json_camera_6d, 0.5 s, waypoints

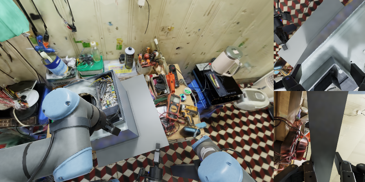R 125 319 814, 14 -92 37, -21 -39 -90, 38. L -121 150 593, 18 40 90, -86 -38 34, 87. Camera 979, 9 -48 -87
{"right": {"position": [0.125, 0.319, 0.814], "rotation": [-0.968, -0.053, 0.245, -0.205, -0.393, -0.896], "gripper": 0.038}, "left": {"position": [-0.121, 0.150, 0.593], "rotation": [-0.478, 0.832, -0.281, -0.861, -0.379, 0.340], "gripper": 0.087}}

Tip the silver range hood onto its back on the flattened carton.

{"right": {"position": [0.133, 0.318, 0.806], "rotation": [-0.962, -0.049, 0.270, -0.232, -0.382, -0.895], "gripper": 0.000}, "left": {"position": [-0.120, 0.154, 0.589], "rotation": [-0.475, 0.838, -0.270, -0.859, -0.375, 0.349], "gripper": 0.087}}
